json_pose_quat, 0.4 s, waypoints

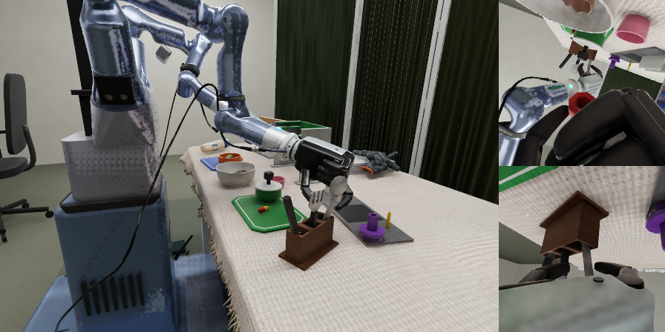R 363 -393 81, -37 -67 -65, 91 -39 -12, 29, tips -11 72 131, -10 124 138, -16 85 83, -34 84 78, -53 89 76. L 345 15 140, -5 -97 -24, 94 4 -34, 24, tips 20 71 127, 24 120 133, 23 85 77, 39 86 69, 57 92 62. Camera 102 -782 286, 27 92 -28, 96 -28 0
{"right": {"position": [0.363, -0.393, 0.081], "rotation": [0.186, 0.743, 0.521, -0.377], "gripper": 0.029, "thumb": [-0.011, 0.072, 0.131], "index": [-0.010, 0.124, 0.138], "middle": [-0.016, 0.085, 0.083], "ring": [-0.034, 0.084, 0.078], "little": [-0.053, 0.089, 0.076]}, "left": {"position": [0.345, 0.015, 0.140], "rotation": [0.338, 0.464, 0.637, -0.515], "gripper": 0.024, "thumb": [0.020, 0.071, 0.127], "index": [0.024, 0.120, 0.133], "middle": [0.023, 0.085, 0.077], "ring": [0.039, 0.086, 0.069], "little": [0.057, 0.092, 0.062]}}

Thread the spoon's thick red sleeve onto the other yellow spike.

{"right": {"position": [0.377, -0.352, 0.084], "rotation": [0.168, 0.748, 0.530, -0.363], "gripper": 0.036, "thumb": [-0.011, 0.073, 0.131], "index": [-0.010, 0.123, 0.138]}, "left": {"gripper": 0.001, "index": [0.024, 0.119, 0.133]}}
